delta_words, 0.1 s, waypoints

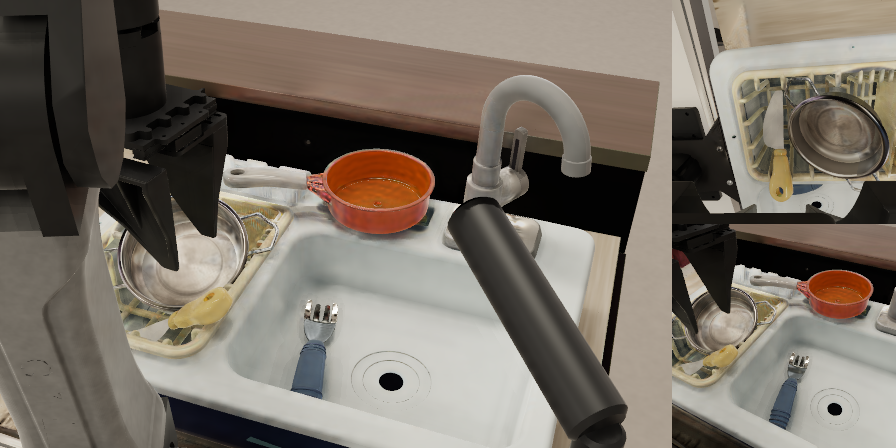R -99 356 465, -2 100 -9, 43 9 90, 43. Camera 510, 0 60 80, 100 0 0

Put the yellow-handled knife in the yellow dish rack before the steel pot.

done
